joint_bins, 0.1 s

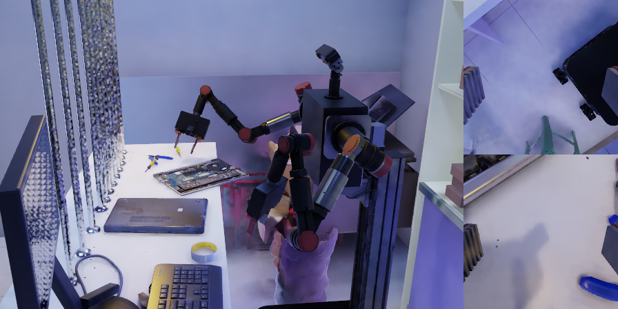R joints 155 -79 -56 -66 14 120 -99, 603 -382 72, 37 51 -78, 93 -24 29, 70. L joints -126 -69 99 -142 -65 142 -24, 385 386 79, 23 -19 -95, -61 -79 0, 70. Torso joints 661. Base. Head 0 37. Camera 599 1721 803, -9 -93 -34, -99 10 0

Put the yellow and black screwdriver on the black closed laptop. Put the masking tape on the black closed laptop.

128 128 128 128 128 128 128 255 128 128 128 128 128 128 128 255 128 132 129 128 128 128
